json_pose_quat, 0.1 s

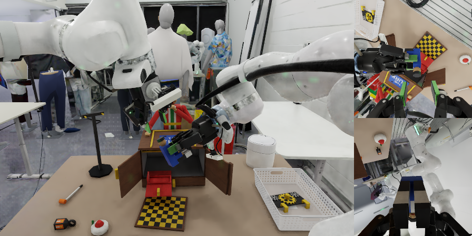R 328 6 298, -46 82 -34, -88 -36 32, 39. L 297 42 395, 33 -17 -93, -53 78 -33, 48. Camera -309 -22 623, 94 0 -33, 0 -100 -1
{"right": {"position": [0.328, 0.006, 0.298], "rotation": [0.201, -0.624, 0.529, 0.539], "gripper": 0.039}, "left": {"position": [0.297, 0.042, 0.395], "rotation": [0.131, -0.302, 0.935, -0.133], "gripper": 0.048}}

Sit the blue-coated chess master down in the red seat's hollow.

{"right": {"position": [0.326, 0.012, 0.305], "rotation": [0.209, -0.618, 0.515, 0.556], "gripper": 0.001}, "left": {"position": [0.304, 0.032, 0.371], "rotation": [0.131, -0.271, 0.945, -0.124], "gripper": 0.047}}
